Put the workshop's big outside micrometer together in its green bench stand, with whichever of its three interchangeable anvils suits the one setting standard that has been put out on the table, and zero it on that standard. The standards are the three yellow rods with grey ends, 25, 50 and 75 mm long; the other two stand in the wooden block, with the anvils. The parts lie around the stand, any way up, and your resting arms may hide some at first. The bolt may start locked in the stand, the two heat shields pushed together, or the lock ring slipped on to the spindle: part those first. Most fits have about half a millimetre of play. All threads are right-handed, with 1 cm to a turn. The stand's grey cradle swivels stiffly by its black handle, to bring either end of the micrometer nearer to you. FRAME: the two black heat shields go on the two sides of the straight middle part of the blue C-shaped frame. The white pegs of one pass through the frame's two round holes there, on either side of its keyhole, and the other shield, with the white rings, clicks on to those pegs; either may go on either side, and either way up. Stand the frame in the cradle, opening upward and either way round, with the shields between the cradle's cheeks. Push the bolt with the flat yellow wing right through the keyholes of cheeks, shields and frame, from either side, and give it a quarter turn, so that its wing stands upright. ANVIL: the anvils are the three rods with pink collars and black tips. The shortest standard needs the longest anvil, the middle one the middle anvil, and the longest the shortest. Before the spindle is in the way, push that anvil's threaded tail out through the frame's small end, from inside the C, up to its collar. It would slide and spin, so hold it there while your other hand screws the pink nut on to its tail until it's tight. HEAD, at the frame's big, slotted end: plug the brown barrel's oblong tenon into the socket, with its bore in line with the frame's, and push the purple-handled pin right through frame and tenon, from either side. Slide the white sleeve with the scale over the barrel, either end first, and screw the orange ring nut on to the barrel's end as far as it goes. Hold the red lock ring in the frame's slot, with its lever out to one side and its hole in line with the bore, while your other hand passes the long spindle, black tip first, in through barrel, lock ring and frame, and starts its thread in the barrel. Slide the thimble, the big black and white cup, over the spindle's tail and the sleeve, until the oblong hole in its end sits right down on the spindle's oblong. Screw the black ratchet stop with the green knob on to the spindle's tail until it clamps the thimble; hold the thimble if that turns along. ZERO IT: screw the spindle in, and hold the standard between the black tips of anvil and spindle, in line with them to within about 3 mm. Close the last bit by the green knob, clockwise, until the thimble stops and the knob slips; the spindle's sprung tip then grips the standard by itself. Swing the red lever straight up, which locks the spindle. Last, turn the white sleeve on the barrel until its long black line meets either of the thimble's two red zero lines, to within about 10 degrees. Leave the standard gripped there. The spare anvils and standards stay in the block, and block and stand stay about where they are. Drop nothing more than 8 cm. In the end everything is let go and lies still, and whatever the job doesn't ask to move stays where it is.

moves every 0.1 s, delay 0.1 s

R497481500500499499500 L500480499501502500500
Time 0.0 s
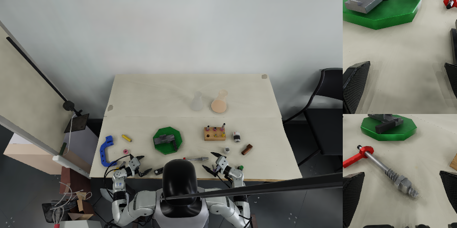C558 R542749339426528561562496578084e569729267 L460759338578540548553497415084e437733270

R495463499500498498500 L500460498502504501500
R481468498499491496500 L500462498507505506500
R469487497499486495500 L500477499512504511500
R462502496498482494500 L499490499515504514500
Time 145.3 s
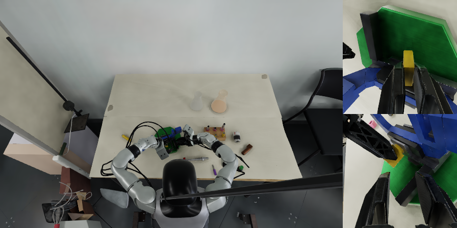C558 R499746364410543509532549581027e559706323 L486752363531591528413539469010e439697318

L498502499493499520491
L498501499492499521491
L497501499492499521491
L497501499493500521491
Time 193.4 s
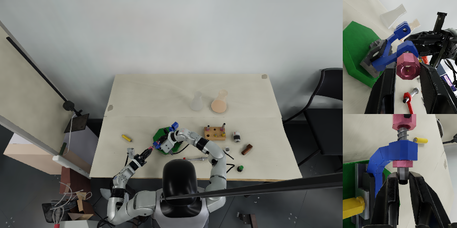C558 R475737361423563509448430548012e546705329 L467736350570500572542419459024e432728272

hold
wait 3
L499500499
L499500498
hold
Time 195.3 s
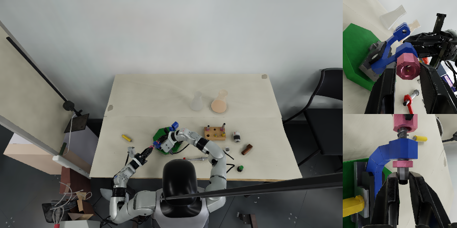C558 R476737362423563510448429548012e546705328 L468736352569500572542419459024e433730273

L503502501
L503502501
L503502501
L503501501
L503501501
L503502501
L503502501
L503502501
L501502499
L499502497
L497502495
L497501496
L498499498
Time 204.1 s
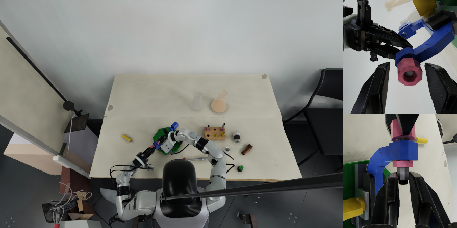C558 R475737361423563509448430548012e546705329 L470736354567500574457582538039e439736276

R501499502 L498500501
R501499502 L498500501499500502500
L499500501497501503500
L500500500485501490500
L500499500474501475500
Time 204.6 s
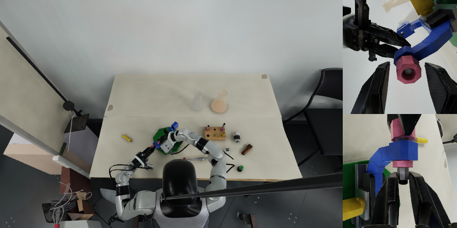C558 R475737361423563509448430548012e546705329 L470736354567503574457583536039e439736277

L500499499466501465500
L501499498465502463500
L501497498465502462500
L503498498464502462500
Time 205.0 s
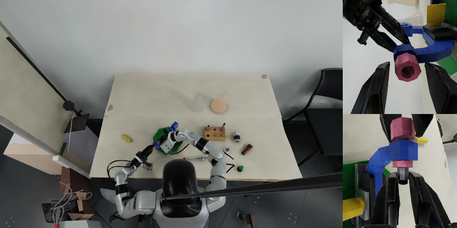C558 R475737361423563509448430548012e546705329 L469736354568504573493600501039e439736278

L501498499464501462500
L501500499463501462500
L501500499463501463500e492492493
L502499499464501463500e491492493
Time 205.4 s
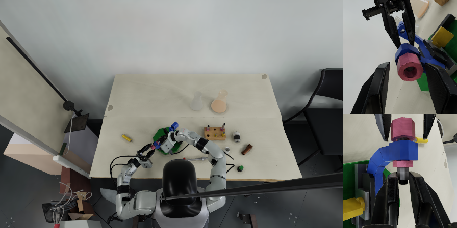C558 R475737361423563509448430548012e546705329 L469736354569502572538584461039e438735277

L503500499463501463500
L503501499463501462500
L503500498464502463500
L503501498464502464500
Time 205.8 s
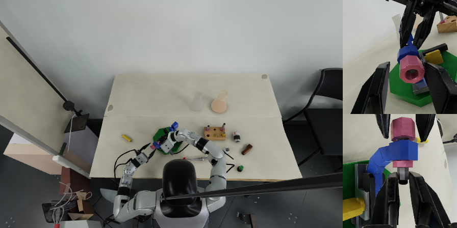C558 R475737361423563509448430548012e546705329 L469736354570500572567536435039e436733275

L503501498464502464500
L502500498464502464500
L501499498464501464500
L501499499464501464500
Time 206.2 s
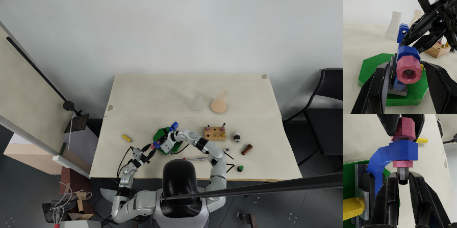C558 R475737361423563509448430548012e546705329 L470736354570498572569474432039e435732274

L501499498464501464500e492491503
L500498499465501464500e493492504
L500498500477501477500
L500500500489501489500
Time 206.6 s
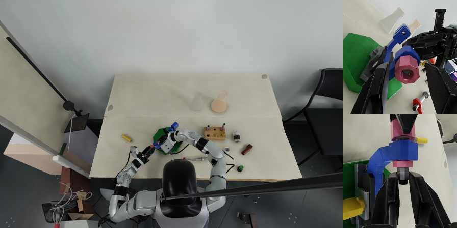C558 R475737361423563509448430548012e546705329 L470736353569497572546424454039e432729274

L498498501
L498498501
L498498501
L498499501
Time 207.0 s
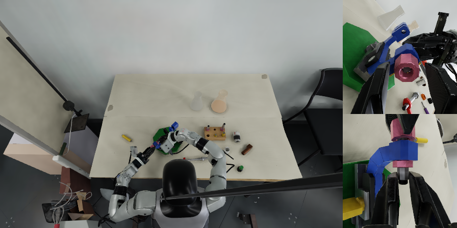C558 R475737361423563509448430548012e546705329 L470736353569497572541419458039e432729275

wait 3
L499500500
L498501499501500500500
L498501499
hold
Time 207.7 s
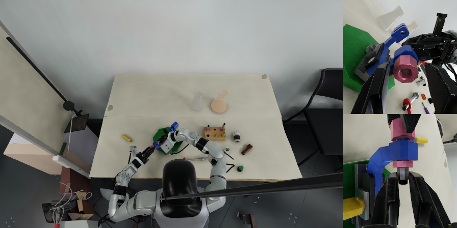C558 R475737361423563509448430548012e546705329 L470736353569497572541420457039e432729275

L499501500500499499461
L499501500500499499461
L500500499500500499476
L501500499500500500476
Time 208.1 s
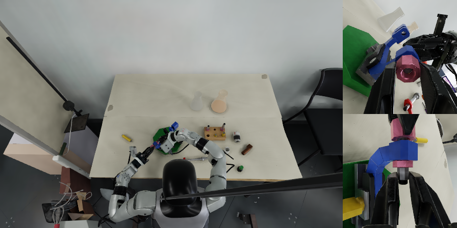C558 R475737361423563509448430548012e546705329 L469736353569496572541420457025e432729274

L501500499500500500476
L501500500511500511490
L501500500522500522490
L501500500529500529490
L501501500531499531490
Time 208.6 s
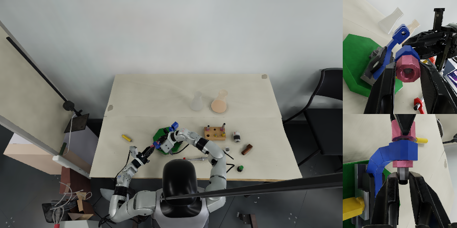C558 R475737361423563509448430548012e546705329 L470736353570497572553434446025e433730274

L501501500531499531490
L501501500531499531490
L501501500531499531490
L501501500531499532490
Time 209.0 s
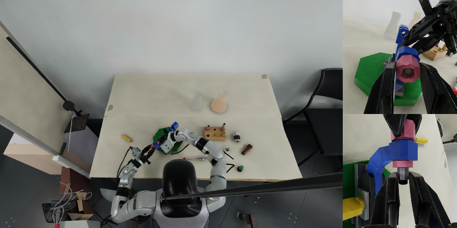C558 R475737361423563509448430548012e546705329 L470736354570497571570481431025e434731274

L501501501531499532490
L501501501531500532490
L501501500531500531490
L501501500531499531490
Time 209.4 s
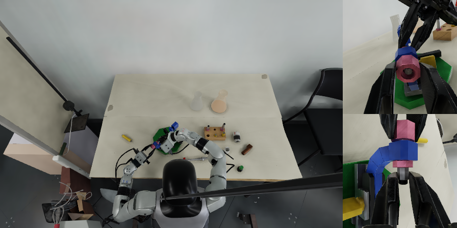C558 R475737361423563509448430548012e546705329 L470736354571500570566534433025e436733275

L501501501531499531490
L501501501531499531490
L501501501531500531490
L501501500531500531490
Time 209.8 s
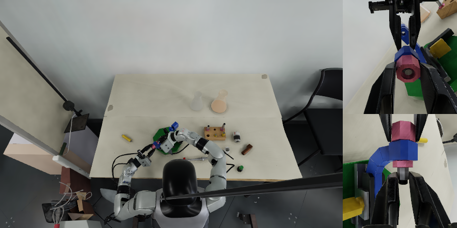C558 R475737361423563509448430548012e546705329 L470736354570501571544578455025e437734277

L501501500531500531490
L501501500531500531490
L501501500531500531490e499499502
L501501500531500532490e498498500
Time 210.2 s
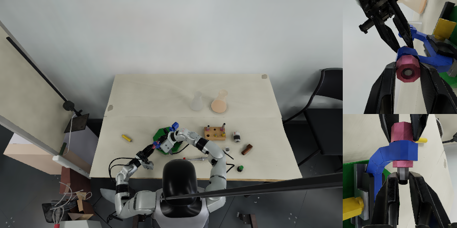C558 R475737362423563510448429548012e546705329 L470736355569501572510599489024e438735278

L501501500527500529490
L501501500524500525490
L501501500521500522490
L501501500521500522490
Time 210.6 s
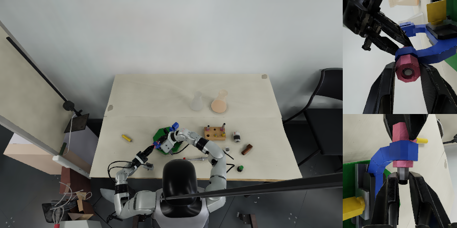C558 R475737361423563509447430548012e546705329 L470735354568501573477595519026e437735278

L501501500521500522490
L501501501521499522490
L501501501513500515490
L501501501506500507490
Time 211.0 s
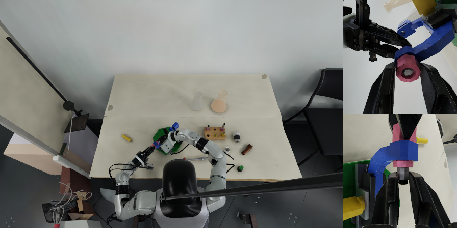C558 R475737361423563509447430548012e546705329 L470735354568502573455580540025e437735277

hold
hold
hold
hold
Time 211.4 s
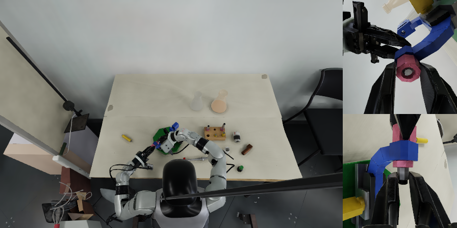C558 R475737361423563509448430548012e546705329 L470735354568502574452577542024e437735277

hold
hold
hold
hold
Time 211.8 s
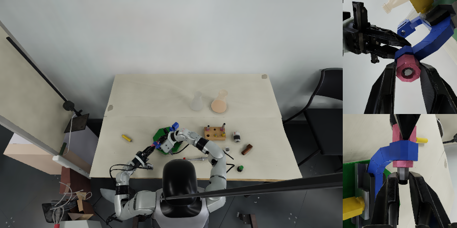C558 R475737361423563509448430548012e546705329 L470735355568502574452577543024e437735277

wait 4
L501500499500500500517
L501500499500500500517
L501499499500500500513
L501496499
L500496499
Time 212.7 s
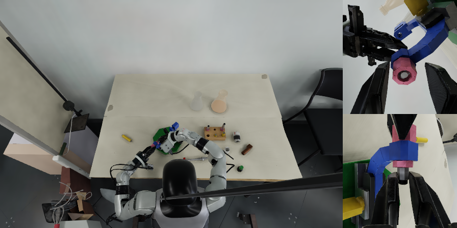C558 R475737361423563509448430548012e546705329 L470737355567504574450576541039e437735277

L500497500
L499498500
L499499500489500488500
L498499500477500477500
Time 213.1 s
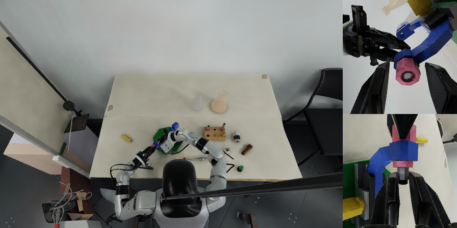C558 R475737361423563509448430548012e546705329 L471736354568503573452578541039e437735277

L498500500469501469500
L499499500467501466500
L500499499467501466500
L501498499467501466500
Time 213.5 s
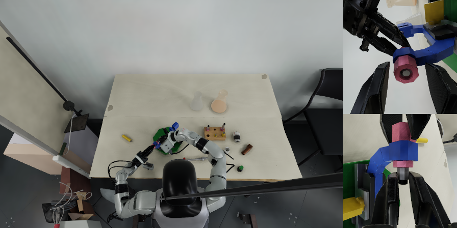C558 R475737361423563509448430548012e546705329 L470736355568503573484598510039e438735278

L502499499467502465500
L501499500467501465500
L500501500466501466500
L500501499466501466500
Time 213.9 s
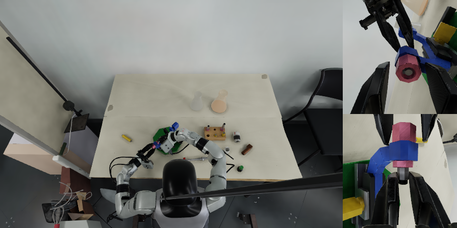C558 R475737361423563509448430548012e546705329 L470736355569502572526593473039e438735278

L501500499478501478500e493494497
L501500499490501490500e495495499
L502501499497501498500
hold
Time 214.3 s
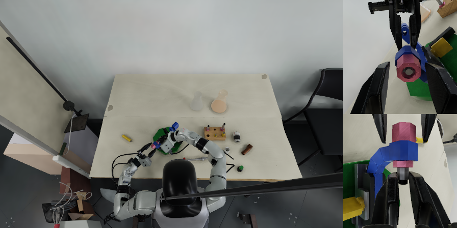C558 R475737361423563509448430548012e546705329 L470736355570501571547575453039e436734277

hold
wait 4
L499500500
L498499499500502500500
L498499500
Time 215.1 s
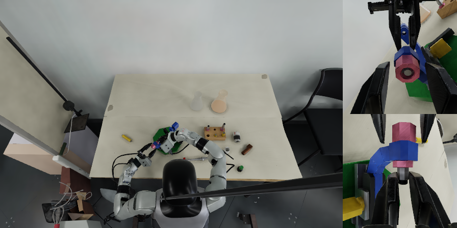C558 R475737361423563509448430548012e546705329 L470736355570501571547574452039e436734277

hold
L499499501500500500460
L500499500500500500460
L500499500500500500476
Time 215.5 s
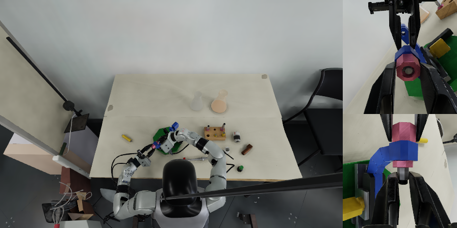C558 R475737361423563509448430548012e546705329 L470736354571501570547574452024e436733277

L500499500500500500476
L500500500500500500477
hold
L500500500507500507490
L500500500514500514490
L500500500520500520490
L500500500522500521490
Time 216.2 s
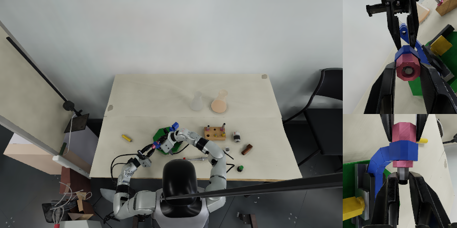C558 R475737361423563509448430548012e546705329 L469736354571501571540582458025e436733278

L500500500522500521490
L500500500521500521490
L500500501514500515490
L500500500506501508490
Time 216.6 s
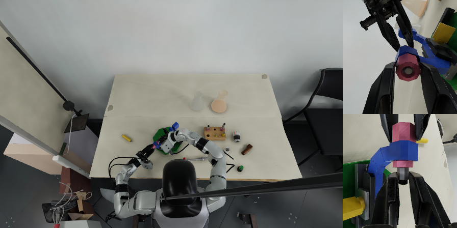C558 R475737361423563509448430548012e546705329 L469736354570502571518596480026e437734279

L500500500502500503490
hold
hold
L500500500500500500514
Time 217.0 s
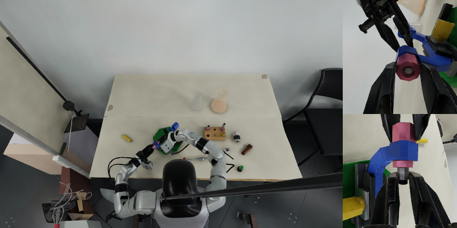C558 R475737361423563509448430548012e546705329 L469736355570503571514597483025e437734279

L500500500500500500511
L500500500500500500508
hold
hold
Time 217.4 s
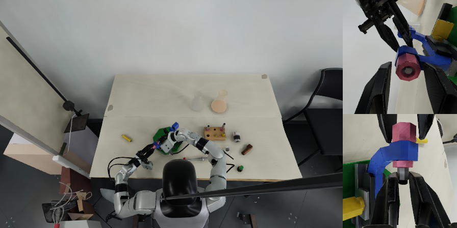C558 R475737361423563509448430548012e546705329 L469736354570503571513598483035e437734279

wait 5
R500500500500500500514
R500500500500500500514
R500501500500500500510
R500501499
R500500499
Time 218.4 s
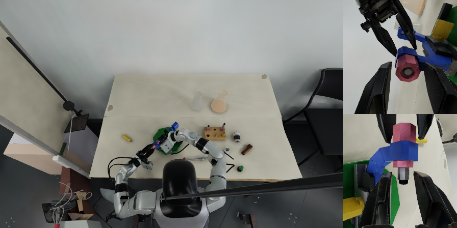C558 R475737361423563509448429548024e546705329 L469736354570503571513598483035e437734279

R501501500
R502501501
R502501501
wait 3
R512491499500503501518
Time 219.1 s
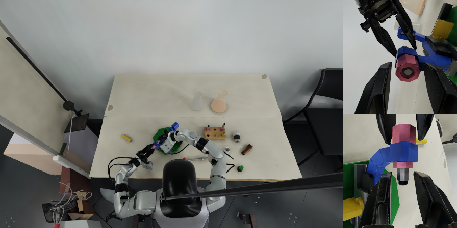C558 R475737361423563509448429548024e547705328 L469736354570503571513598483035e437734279

R523481497499505503518
R520479495499505504510
R510483492498508507500
R508488493498514509500
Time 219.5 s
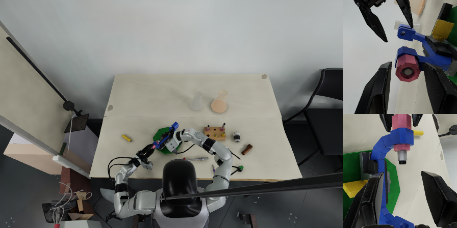C558 R483732362422561515453428551042e554704326 L469736354570503571513598483035e437734279

R512489494498518512500 L494500494
R513490494499518512500 L487500488
R514491496499519512500 L485498485
R515492496499519512500 L487496487500500502500
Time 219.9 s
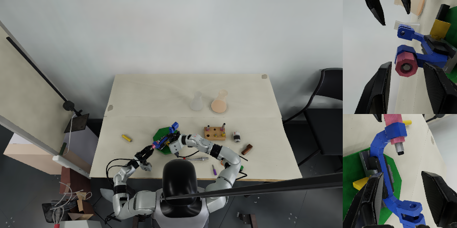C558 R488730360421553530474425561042e563705321 L467736352571503571514598483035e436733277

R517493496499519512500 L492492489498500505500
R518493496499519511500 L496488489497501507500
R519494496499519511500 L499485490493500511500
R520495496500519511500 L502483490491500514500
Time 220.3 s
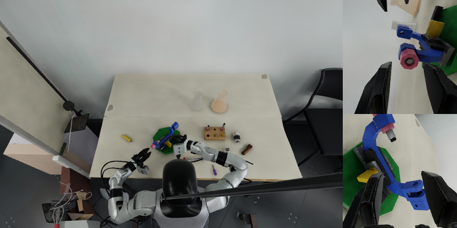C558 R495729359424543548500425566042e570706315 L465733347571510570507598479035e433729272

R521496497500519511500 L507484491489500516500
R522496497500519511500 L509485493489500517500
R523497497499519511500 L510489496488499518500
R524498496499519511500 L510492498487499519500
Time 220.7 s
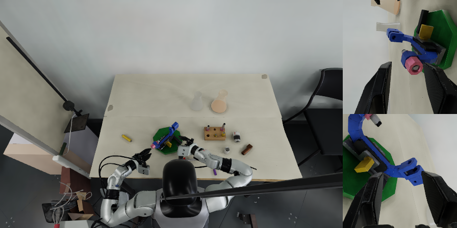C558 R503728359433534565525428564042e574709309 L468728344567534566487593466035e427720270

R524499496500519511500 L511496500487498519500
R525499496500519511500 L512498501487498519500
R525500496500519511500 L513502503487497518500
R526500496500519510500 L513507504485497518500
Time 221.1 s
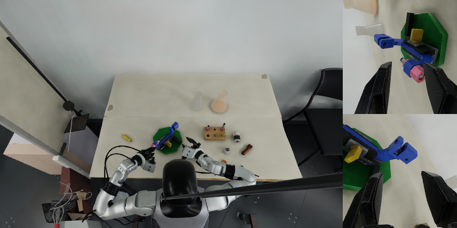C558 R512729358446527580550434556042e577712303 L474725344557557558465582454035e423709278

R527501495499519510500 L513512507485496519500
R527502495499519510500 L511517508483494519500
R528503495499519511500 L512529507479493519500
R527503495500519511500 L510537508478493522500
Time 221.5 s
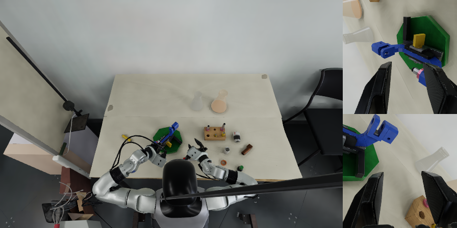C558 R523730357465524591570442542042e579714296 L483723347545574549449567447035e425699296

R527502495500519512500 L509529515483494524493
R527503495500519512500 L510525520486493523493
R528504494500518512500 L514524523487494522500
R528505494499518511500 L516523526489494522500e548483534
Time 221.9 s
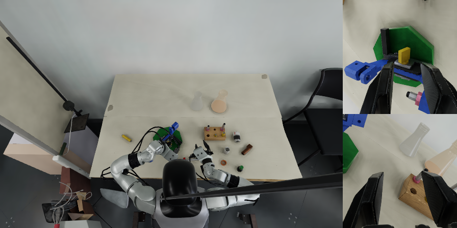C558 R533732356485521597585453524042e579717290 L491732349524592531435539435029e438703316

R519504496500512507500 L507515521494494515500e531482519
R517505497499511507500 L507516520493494514500
R520507496499513508500e501499493 L515519521492496513500
R519507496499512508500e501498494 L517513523494498512500
